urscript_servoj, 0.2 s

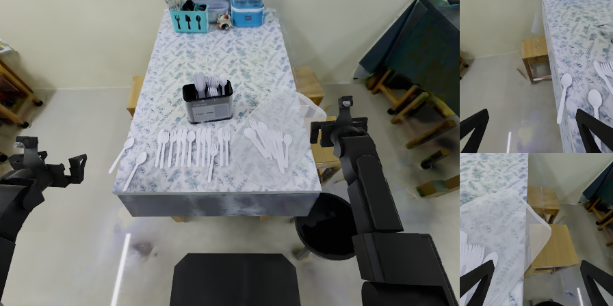R joints -7 10 0 -86 0 1 35, 615 -283 155, 85 -10 -52, -1 -98 17, 99. L joints -13 -31 20 86 22 -18 -21, 491 485 161, 87 7 -49, 0 -99 -15, 99. Torso joints 0. Base. Camera 218 25 652, 50 0 -86, 1 -100 0
servoj([-0.1187, 0.1689, -0.0073, -1.5045, 0.0062, 0.0169, 0.6077]) # right
rq_move(1) # right
servoj([-0.2245, -0.5411, 0.3450, 1.5033, 0.3902, -0.3116, -0.3703]) # left
rq_move(2) # left
set_torso([0.000])
set_base([0.000, 0.000, 0.0000])

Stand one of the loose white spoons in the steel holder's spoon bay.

servoj([-0.2373, -0.5555, 0.3589, 1.4899, 0.4021, -0.3268, -0.3554]) # left
set_base([0.005, -0.008, 0.0000])
